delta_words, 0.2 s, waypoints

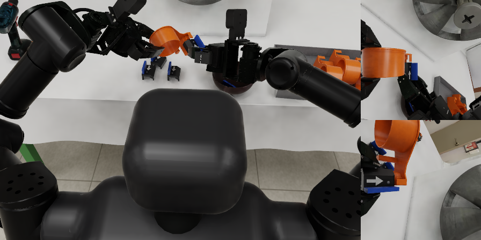R 38 569 805, -60 30 74, 80 28 53, 38. L -78 518 771, 65 50 57, 45 35 -82, 47. Camera 685, -1 74 68, 100 2 0

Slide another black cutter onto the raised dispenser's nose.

R left 4 up 1 away 5 tipaway 0 close 38 L right 0 tipaway 0 close 47
